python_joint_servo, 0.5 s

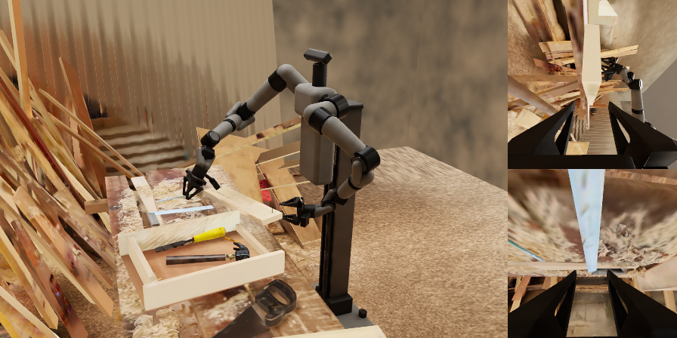R joints -40 25 -52 -87 -90 -34 -53, 552 -41 76, 53 3 -85, -4 100 1, 47. L joints 12 69 -79 -113 125 -43 -68, 192 112 14, 92 -39 0, 0 0 100, 55. Camera 927 1757 852, -33 -88 -34, -94 35 0
right.servo_j([-0.698, 0.428, -0.912, -1.520, -1.578, -0.586, -0.917])
right.gripper.move(0.047)
left.servo_j([0.201, 1.201, -1.384, -1.975, 2.178, -0.742, -1.182])
left.gripper.move(0.055)

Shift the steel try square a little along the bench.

right.servo_j([-0.698, 0.368, -0.896, -1.409, -1.667, -0.587, -0.838])
right.gripper.move(0.048)
left.gripper.move(0.056)
